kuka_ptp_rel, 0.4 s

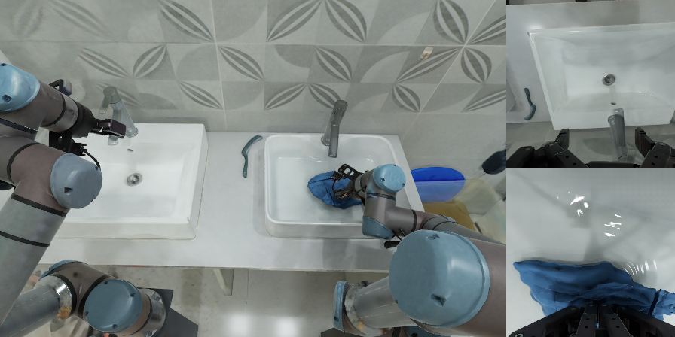R joints 79 -93 146 -162 -80 -25, 425 -274 67, 37 11 -92, -29 96 0, 0. L joints 72 -126 112 -102 -80 -15, 375 439 409, 47 2 -88, 0 100 3, 87. Camera -95 28 970, 56 3 -83, 5 -100 0

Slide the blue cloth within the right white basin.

R: PTP_REL {A1 -0.83, A2 -0.99, A3 -0.03, A4 1.11, A5 0.26, A6 -0.79}
R: GRIP(51.2)
L: GRIP(87.5)
